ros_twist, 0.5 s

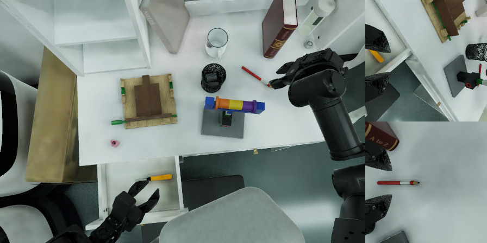R 521 -336 82, 24 25 -94, -73 68 -1, 45. L 174 148 100, 48 -49 -73, -65 -76 9, 36. Camera 201 41 1003, 20 -2 -98, -10 -99 0

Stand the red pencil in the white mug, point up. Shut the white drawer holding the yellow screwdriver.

right_twist: {linear: {x: 0.000, y: -0.001, z: -0.021}, angular: {x: 0.00, y: 0.00, z: 0.00}}
right_gripper: {position: 0.044}
left_twist: {linear: {x: -0.044, y: 0.029, z: -0.023}, angular: {x: 0.06, y: 0.01, z: 0.06}}
left_gripper: {position: 0.036}
